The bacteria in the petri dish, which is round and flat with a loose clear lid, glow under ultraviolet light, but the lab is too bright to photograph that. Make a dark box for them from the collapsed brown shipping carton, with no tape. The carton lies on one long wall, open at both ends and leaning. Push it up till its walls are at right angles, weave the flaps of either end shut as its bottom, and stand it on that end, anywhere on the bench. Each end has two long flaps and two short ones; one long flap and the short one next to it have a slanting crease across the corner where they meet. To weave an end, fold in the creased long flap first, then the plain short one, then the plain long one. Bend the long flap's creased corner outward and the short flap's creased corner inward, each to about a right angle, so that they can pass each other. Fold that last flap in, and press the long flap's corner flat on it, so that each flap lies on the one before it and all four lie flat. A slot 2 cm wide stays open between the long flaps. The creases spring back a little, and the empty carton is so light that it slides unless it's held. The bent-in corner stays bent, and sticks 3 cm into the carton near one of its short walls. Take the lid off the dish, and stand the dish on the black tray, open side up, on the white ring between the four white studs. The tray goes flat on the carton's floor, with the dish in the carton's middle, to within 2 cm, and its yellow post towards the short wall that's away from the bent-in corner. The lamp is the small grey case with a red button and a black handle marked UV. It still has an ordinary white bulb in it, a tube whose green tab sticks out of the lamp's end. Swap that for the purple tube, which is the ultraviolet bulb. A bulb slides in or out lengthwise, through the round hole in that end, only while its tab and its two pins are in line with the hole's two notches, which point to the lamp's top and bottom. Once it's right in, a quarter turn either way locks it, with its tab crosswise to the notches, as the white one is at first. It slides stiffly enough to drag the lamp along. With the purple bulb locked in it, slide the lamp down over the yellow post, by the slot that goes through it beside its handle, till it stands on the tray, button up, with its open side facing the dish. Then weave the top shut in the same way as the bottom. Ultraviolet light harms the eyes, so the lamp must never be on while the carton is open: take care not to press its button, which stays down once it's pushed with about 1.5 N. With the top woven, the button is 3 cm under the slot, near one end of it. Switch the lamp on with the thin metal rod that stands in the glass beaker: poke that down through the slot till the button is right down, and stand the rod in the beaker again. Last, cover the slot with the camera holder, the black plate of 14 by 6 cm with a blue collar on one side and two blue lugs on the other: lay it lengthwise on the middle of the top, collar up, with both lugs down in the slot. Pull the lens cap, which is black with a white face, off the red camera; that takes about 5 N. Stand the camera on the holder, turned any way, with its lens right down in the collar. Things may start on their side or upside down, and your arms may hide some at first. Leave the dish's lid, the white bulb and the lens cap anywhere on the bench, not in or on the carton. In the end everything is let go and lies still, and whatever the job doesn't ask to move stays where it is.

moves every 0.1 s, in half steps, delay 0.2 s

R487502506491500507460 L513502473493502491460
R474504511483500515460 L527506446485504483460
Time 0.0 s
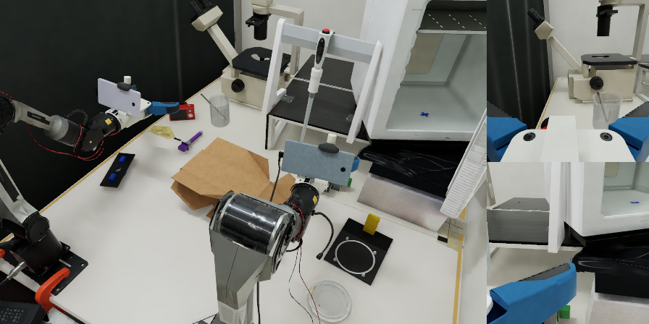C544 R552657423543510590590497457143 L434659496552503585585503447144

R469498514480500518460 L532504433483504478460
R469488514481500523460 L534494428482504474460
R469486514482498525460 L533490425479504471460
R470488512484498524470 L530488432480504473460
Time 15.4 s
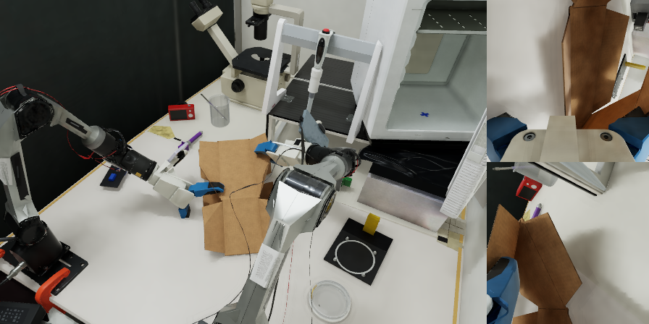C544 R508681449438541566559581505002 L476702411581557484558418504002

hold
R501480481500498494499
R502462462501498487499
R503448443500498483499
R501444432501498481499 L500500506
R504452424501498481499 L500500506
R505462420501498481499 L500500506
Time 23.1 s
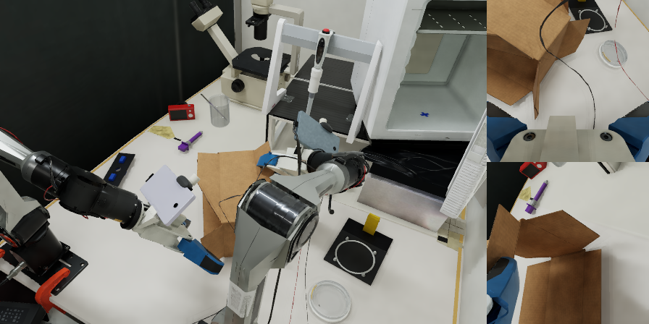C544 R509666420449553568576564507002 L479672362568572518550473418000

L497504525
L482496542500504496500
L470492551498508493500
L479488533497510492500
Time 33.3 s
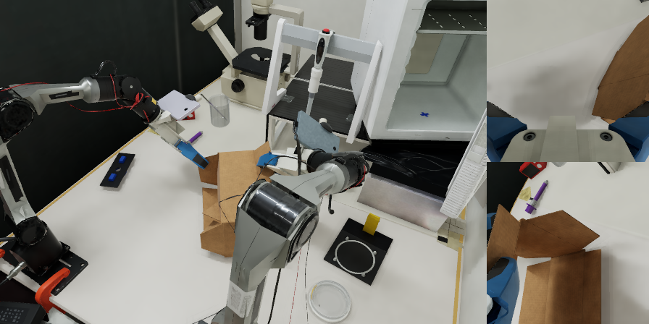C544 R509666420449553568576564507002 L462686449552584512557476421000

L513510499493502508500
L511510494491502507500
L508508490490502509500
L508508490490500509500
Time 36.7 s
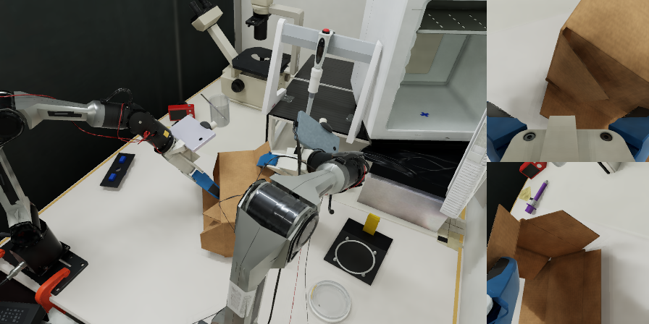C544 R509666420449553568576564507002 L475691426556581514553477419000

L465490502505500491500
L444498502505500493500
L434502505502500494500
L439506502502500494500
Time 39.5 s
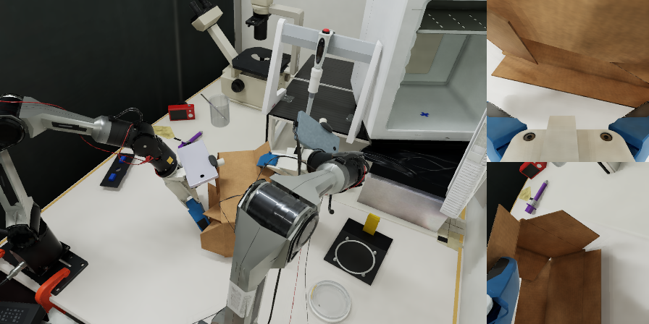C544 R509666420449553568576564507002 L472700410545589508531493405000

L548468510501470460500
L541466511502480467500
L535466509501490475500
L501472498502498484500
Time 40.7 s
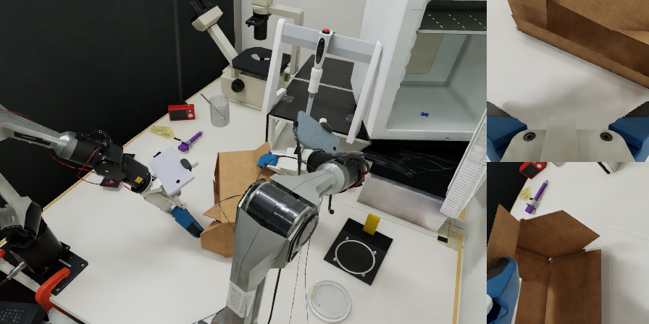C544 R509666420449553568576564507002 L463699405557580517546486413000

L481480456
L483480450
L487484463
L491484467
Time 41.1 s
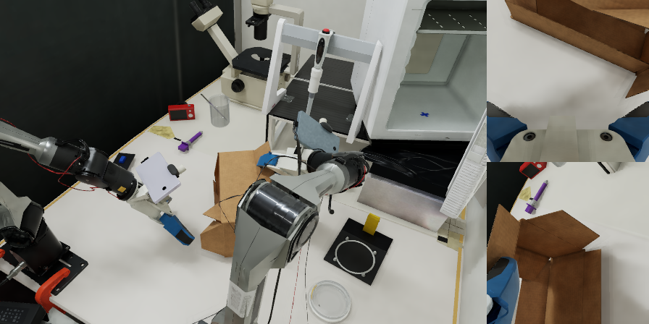C544 R509666420449553568576564507002 L458697398559579517546485412000

L494484466
L497484464
L499486476
L501486481
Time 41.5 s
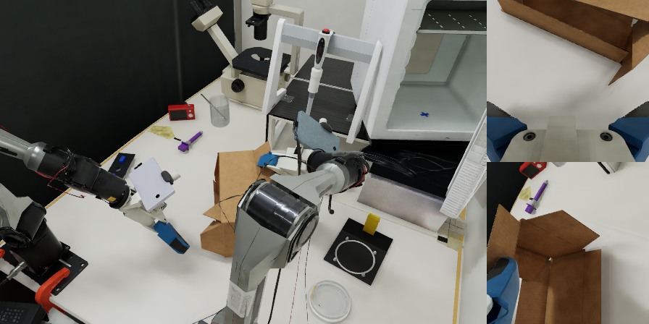C544 R509666420449553568576564507002 L456695391559579518546486412000

L505486482
L507484481
L509482482
L509482482
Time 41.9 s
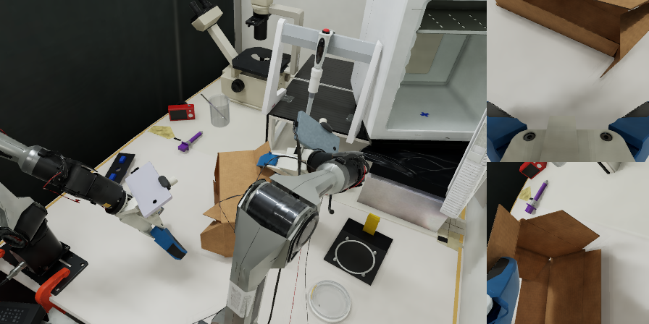C544 R509666420449553568576564507002 L455695388558579518546486413000

L508482484
L508484486
L510484491
L510486495
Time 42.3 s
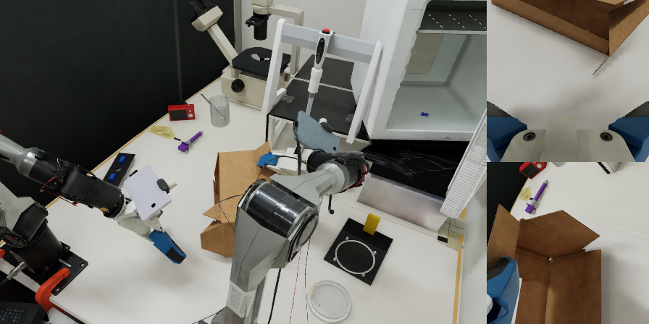C544 R509666420449553568576564507002 L455694385558579519546486413000

L510486497
L509488499
L509488499
L509488499
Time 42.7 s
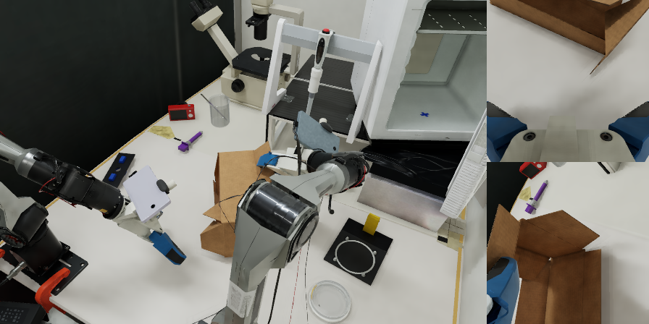C544 R509666420449553568576564507002 L455694384558579519547486413000

L506490500
L504494500
L503496499
hold
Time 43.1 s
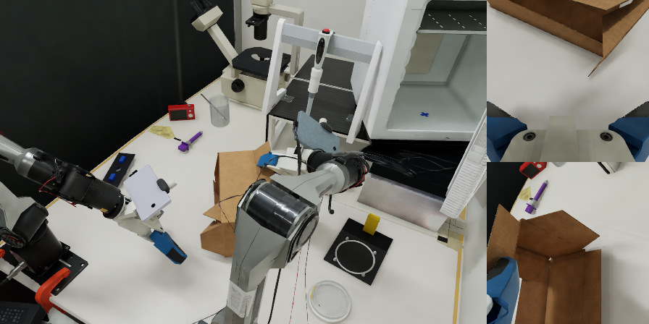C544 R509666420449553568576564507002 L456693384559579519546486413000

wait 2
L505494481499498502500
L509492461
L515496450499496504500
L518506453499494508500
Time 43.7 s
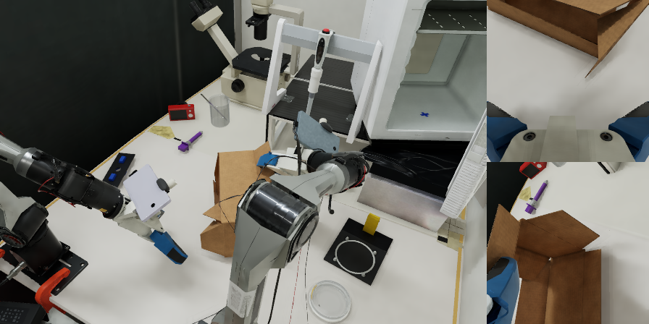C544 R509666420449553568576564507002 L457691382560578518546485413000

L527516463501490509500
L533522470502490511500
L540528479502488511500
L547530488502488511500
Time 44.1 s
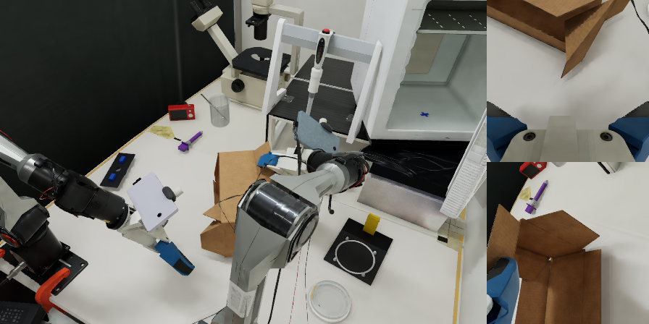C544 R509666420449553568576564507002 L461690374558579519549485414000

L545534494501482515500
L543534499502480518500
L527530519501484515500
L510526540500490511500
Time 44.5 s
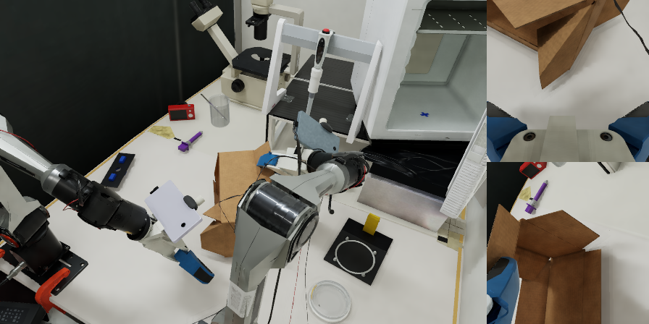C544 R509666420449553568576564507002 L471692370554581524554488417000

L503520565499496502500
L504518579498500495500
L513516572495504490500
L523508562496508488500
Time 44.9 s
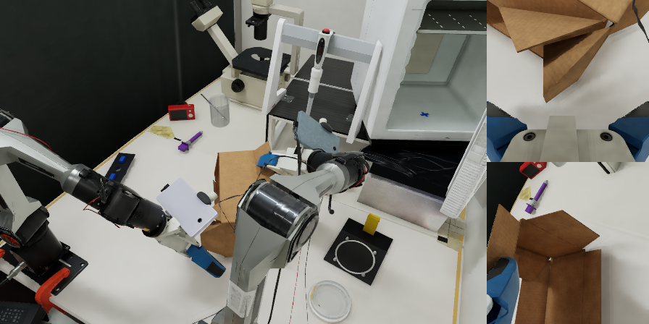C544 R509666420449553568576564507002 L474695377549583527560490421000

L532504551495508485500
L537504549495508485500
L525502535497504490500
L515502523500502494500
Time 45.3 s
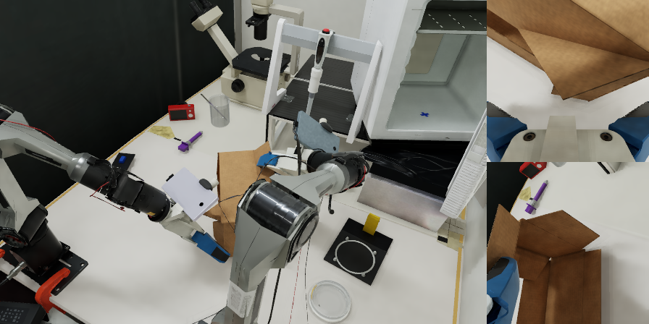C544 R509666420449553568576564507002 L478696385556580522557482420000

L477502508
L445502504
L450502502
L442502501
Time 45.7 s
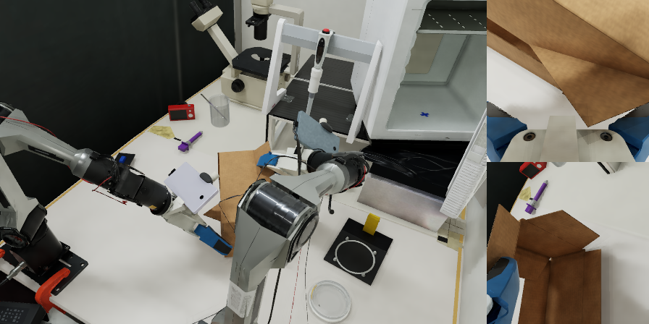C544 R509666420449553568576564507002 L478696389559578521556480419000

L431500501
L444502500
L454490504
L458476509
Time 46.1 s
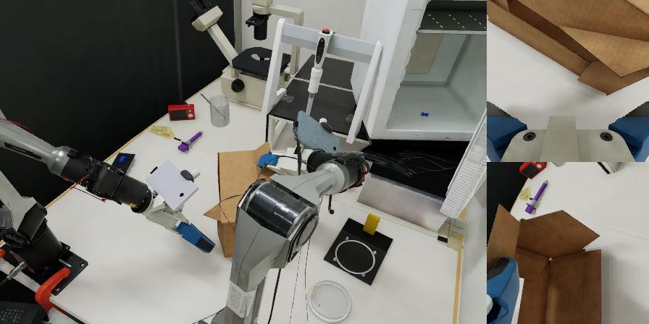C544 R509666420449553568576564507002 L468694390559577522556480419000

L466466517
L472464522
L488462525498498506500
L501456524
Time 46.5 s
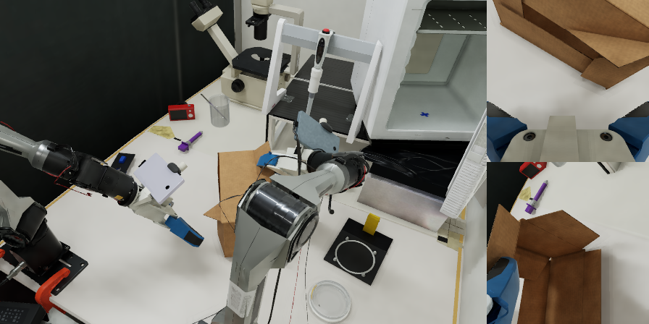C544 R509666420449553568576564507002 L463689391561576521554479419000

L511454521497496503500
L514454520496496500500
L519456518494494500500
L521460517494494500500
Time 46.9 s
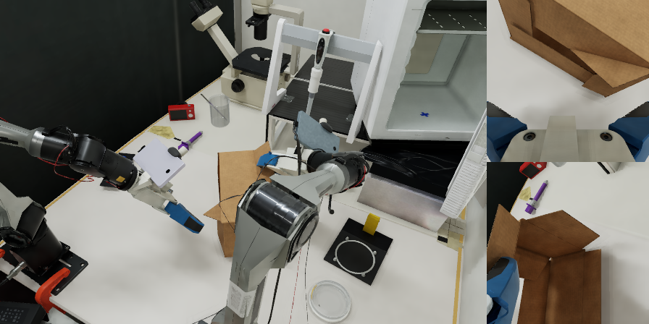C544 R509666420449553568576564507002 L464680395560577521555479419000

L529468509494494500500
L533476504493492502500
L539486498491492501500
L543490493489490500500
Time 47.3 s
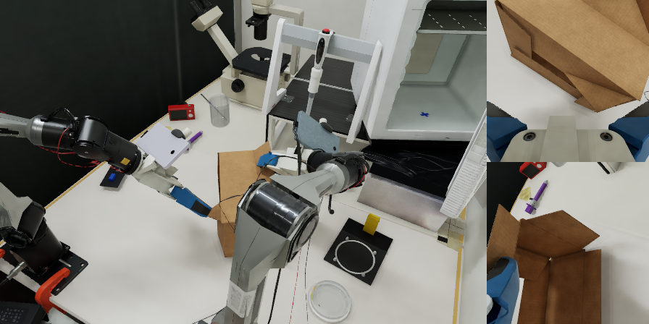C544 R509666420449553568576564507002 L469671397562575521557475422000

L545500483487488499500
L545508477486486497500
L529530470489490500500
L513546473493494502500
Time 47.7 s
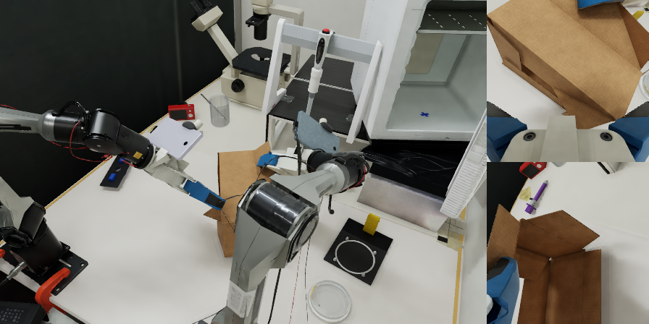C544 R509666420449553568576564507002 L477667397563575521561470426000

L500554477498498499500
L493560478499500497500
L497556480500502496500
L501546481500502494500
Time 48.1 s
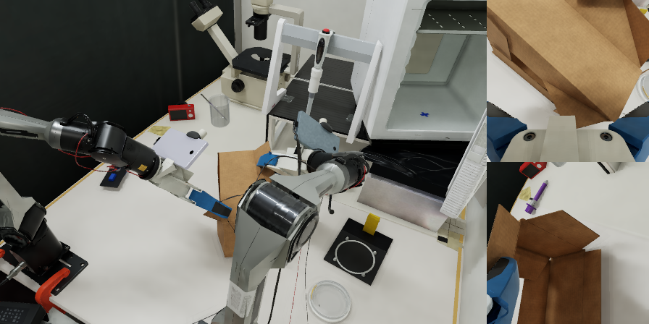C544 R509666420449553568576564507002 L478673393562576522564468430000

L508536479500502494500
L512532481
L511528483500502496500
L511530483
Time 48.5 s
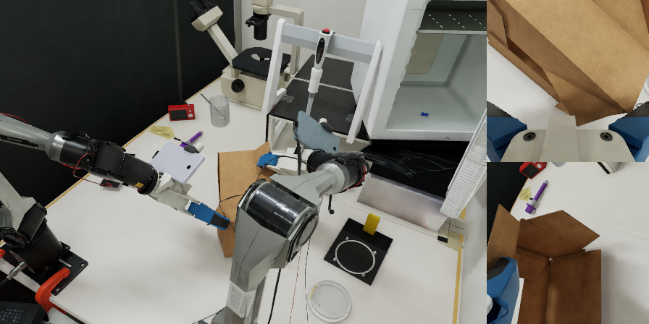C544 R509666420449553568576564507002 L478679391564574523563467430000

L508530484
L510530485500502500500
L510532485
L508530484500502500500
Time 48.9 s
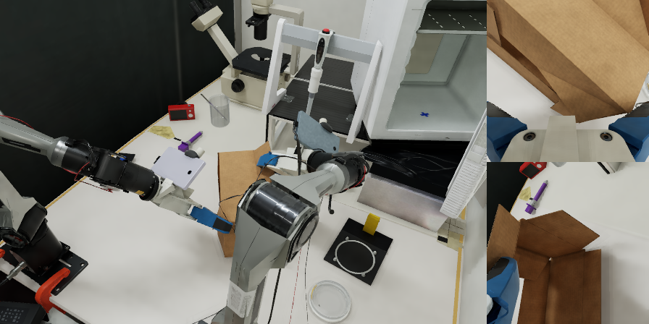C544 R509666420449553568576564507002 L480681390566571524562466430000

L506528485
L505528487
L505528487
L503528486497504503500
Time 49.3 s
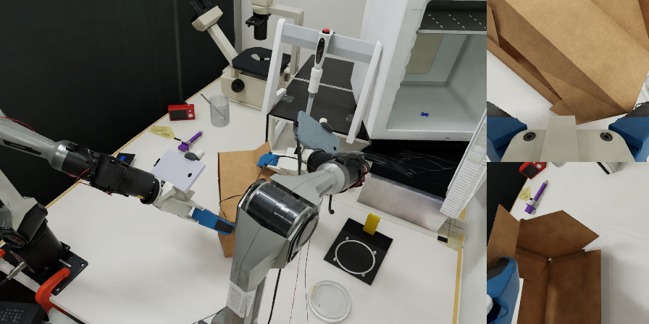C544 R509666420449553568576564507002 L480681390567570525562466430000

L503528486497504503500
L503528486497504503500
L502526488497504503500
L501516492
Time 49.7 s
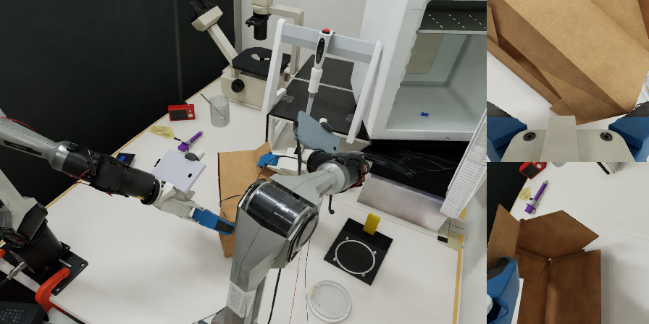C544 R509666420449553568576564507002 L481682389567570525562466430000

L501502498
L500490504
L500490504
L500490504
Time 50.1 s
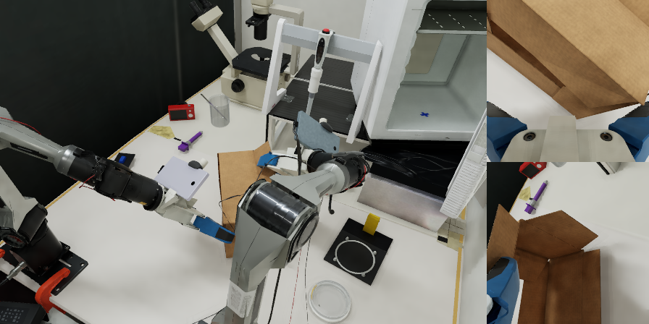C544 R510666420449553568577564508002 L481686387566572523561466429000

L500490504
L499492502
L499492502
L499492502
L499494502
L499496502
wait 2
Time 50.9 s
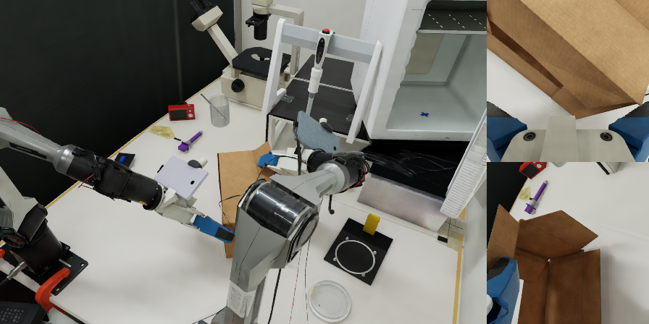C544 R510666420449553568577564507002 L481686387566571522561465429000

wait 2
L471490504
L442482506
L421480506
L413484509499498502540
L413480509496498499540
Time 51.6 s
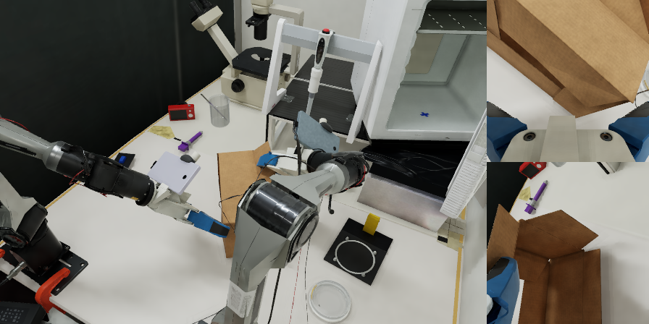C544 R509666420449553568576564507002 L477681388568570523561464429000

L415478510495498496534
L440488507496498499514
R492488499 L440488511495496496500
R484474498499502502499 L432484515494494493500
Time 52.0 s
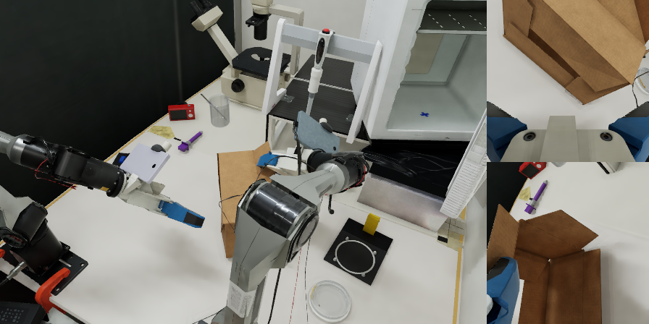C544 R509666420449553568576564507002 L464675389571567522560459431043

R477464498499502504499 L420478518494494489500
R477464498 L442490512496496494500
R473442503503498499499 L445492520494492493500
R469418509505494491499 L442486529494488489500
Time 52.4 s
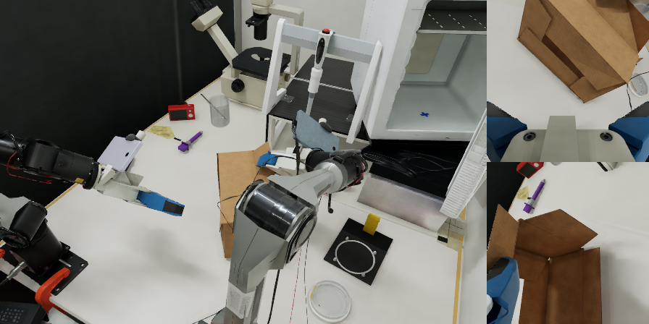C544 R509666420450555567576564504002 L454669392575563522559453434045

R465400512507492488499 L433482534492486486500
R465390519512488481499 L448484551490478492500
R465386523516488476499 L464486565490472498500
R467392524517490479499 L478492562490474503500
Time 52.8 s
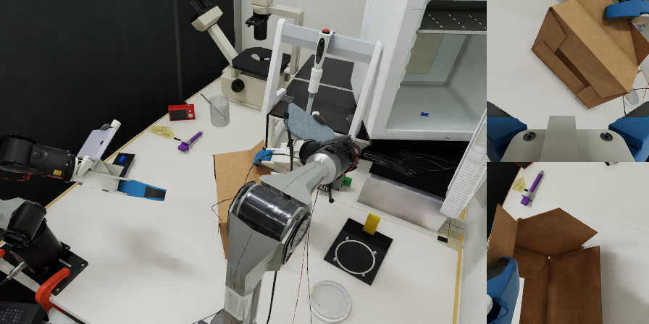C544 R506663419452561563581559504002 L445664397579556525559445441045

R467402524519490479499 L492488565490474505500
R469408525519488477499 L504486572489474506500
R470414523519488479499 L510492568487476510500
R471418521521490478499 L511498571487478512500
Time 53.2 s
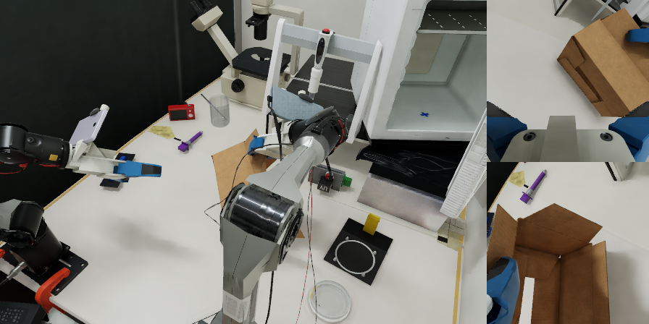C544 R504657422457568560588546511002 L441660408574557535567441454045

R471422519521490478499 L512500575487478512500
R472424522522492476499 L512500580485476511500
R478424519521494485499 L510506553488484508500
R478424519523496485499 L511506554489486506500
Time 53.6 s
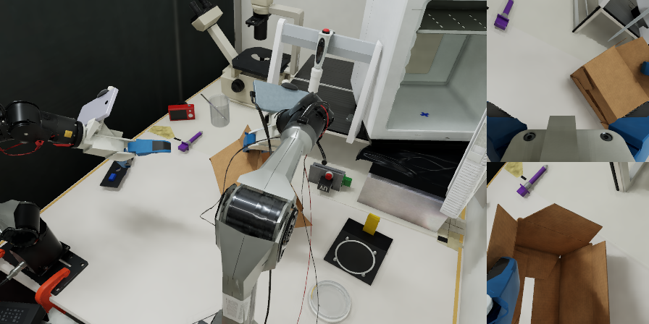C544 R501655423462573557592533520002 L443656421566562542575442468045

R478426519525494484499 L512506563487484506500
R474426522526492478499 L515500577485482505500
R476430517523494485499 L511504554488488504500
R475432514523494485499 L511506554488490504500
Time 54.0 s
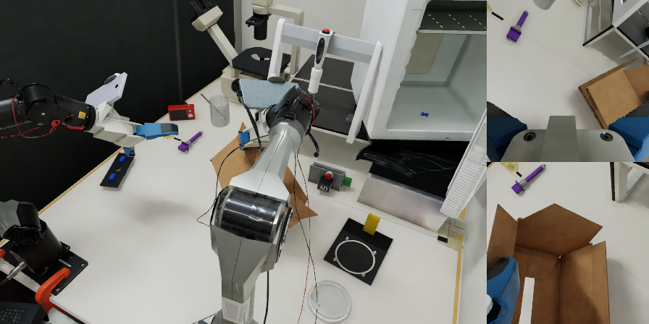C544 R500654425468575558595520525002 L445655432560566545579442480045

R475434514524494483499 L512502563489488502500
R475434514525494480499 L516500575487486501500
R478432513524496488499 L513506554489490502500
R480434512523496490499 L512508547491494501500
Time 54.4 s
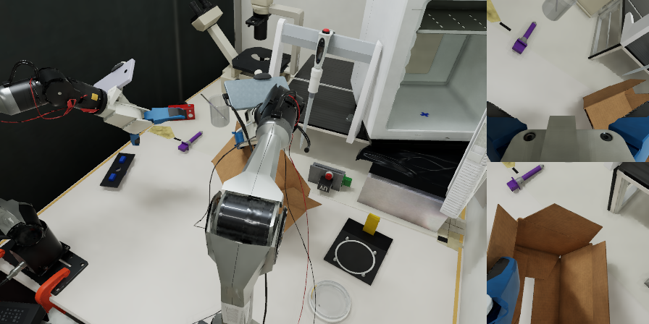C544 R498654426475576560595507531002 L446653443556569546580441490045

R480434512523496492499 L511508543491496501500
R480436512523496492499 L512506541492496499500
R482436512522498493499 L510508536492496499500
R483434511521498495499 L508510529492498499500
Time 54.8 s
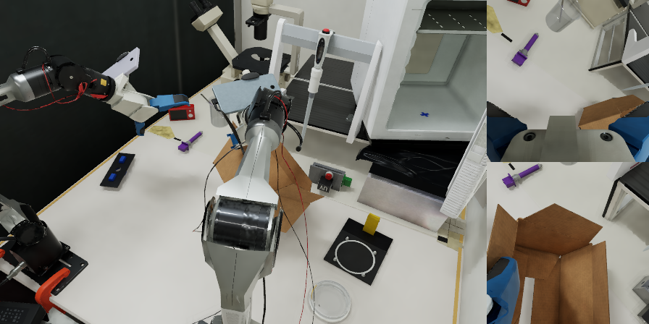C544 R497654427480576561594496535002 L448651452554570546580440497045

R483434511520500497499 L508512523493498502500
R483434511520500499499 L510512519493498502500
R485434511519500501499 L509512514493498502500
R486434509518500503499 L507514509
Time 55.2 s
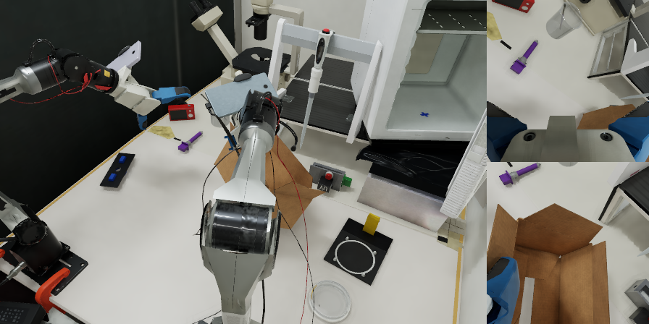C544 R497654427484576563592490537002 L448650458554570546580439500045

R481436510522496493499 L506516502
R477440510527494485499 L504516500
R476440512528494483499 L505516498
R482438512525496490499 L505516498
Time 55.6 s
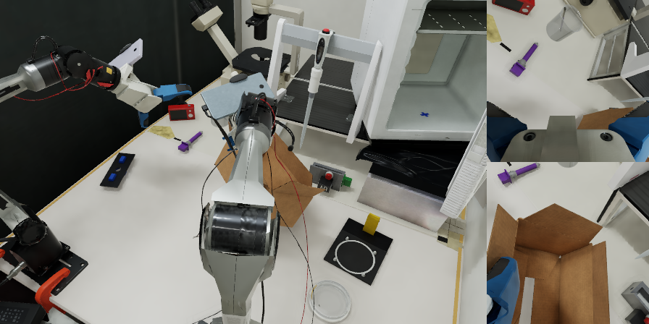C544 R496654427486576564591485538002 L449650460553571546580439501045

R487434512522500500499 L505514498
R489430511519502505499 L504512500
R487430510517502506499 L503508499
R488432508517500506499
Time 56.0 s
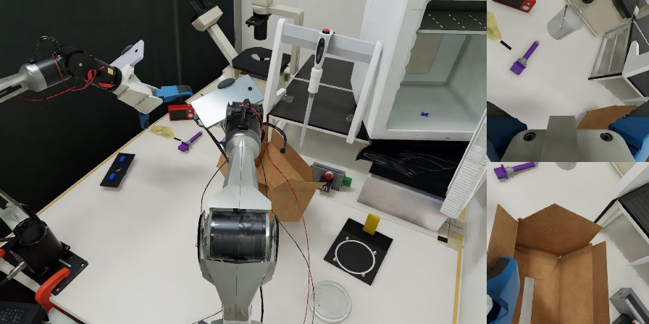C544 R495655427491574566588475541002 L449651459553572545580440502045

R488432508517500506499
R490440509515500506499
R491458507510500506499
R494480504505500504499
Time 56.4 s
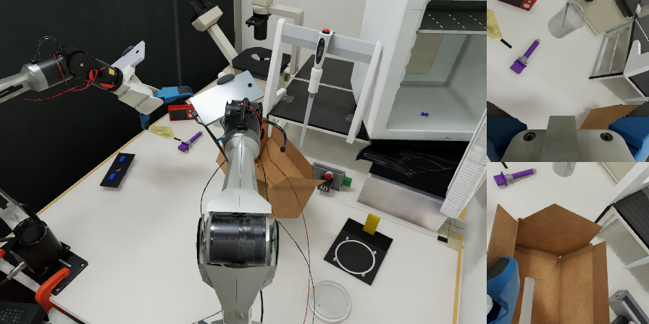C544 R495650428491572569588474539002 L449652459553572544580440502045

R497496501
hold
hold
hold
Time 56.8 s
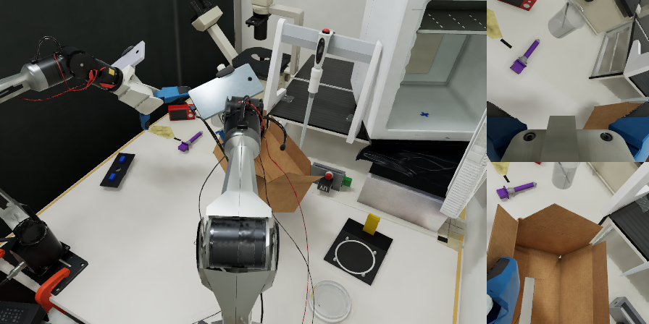C544 R493647429489569572589475538002 L449652459553572544580440502045

R493530497
R482558495
R483556494501500498499
R465552484
R448542478
R456526481
